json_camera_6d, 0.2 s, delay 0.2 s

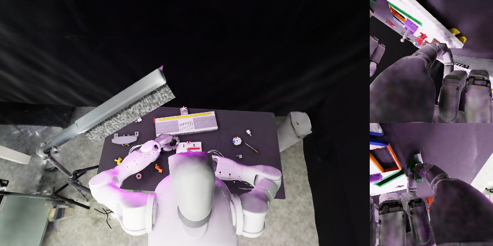R 10 264 1265, -3 39 92, 69 67 -26, 9, tips -39 -86 194, -40 -103 194, -26 -79 97, -5 -80 91, 14 -85 82. L -42 143 1322, 68 38 63, 14 -91 39, 0, tips -35 98 185, -37 104 187, -22 83 95, -3 85 90, 15 90 78. Camera 1301, -1 -40 -91
{"right": {"position": [0.010, 0.264, 1.265], "rotation": [0.719, -0.632, 0.289, 0.694, 0.672, -0.258], "gripper": 0.009, "thumb": [-0.039, -0.086, 0.194], "index": [-0.040, -0.103, 0.194], "middle": [-0.026, -0.079, 0.097], "ring": [-0.005, -0.080, 0.091], "little": [0.014, -0.085, 0.082]}, "left": {"position": [-0.042, 0.143, 1.322], "rotation": [-0.725, 0.179, 0.665, 0.136, -0.909, 0.394], "gripper": 0.000, "thumb": [-0.035, 0.098, 0.185], "index": [-0.037, 0.104, 0.187], "middle": [-0.022, 0.083, 0.095], "ring": [-0.003, 0.085, 0.090], "little": [0.015, 0.090, 0.078]}}

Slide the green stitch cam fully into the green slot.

{"right": {"position": [0.010, 0.264, 1.265], "rotation": [0.720, -0.632, 0.288, 0.694, 0.672, -0.259], "gripper": 0.000, "thumb": [-0.039, -0.086, 0.194], "index": [-0.040, -0.103, 0.194], "middle": [-0.026, -0.079, 0.097], "ring": [-0.005, -0.080, 0.091], "little": [0.014, -0.085, 0.082]}, "left": {"position": [-0.041, 0.145, 1.328], "rotation": [-0.725, 0.179, 0.665, 0.136, -0.910, 0.392], "gripper": 0.000, "thumb": [-0.035, 0.097, 0.186], "index": [-0.037, 0.104, 0.187], "middle": [-0.022, 0.083, 0.095], "ring": [-0.003, 0.085, 0.090], "little": [0.015, 0.090, 0.078]}}
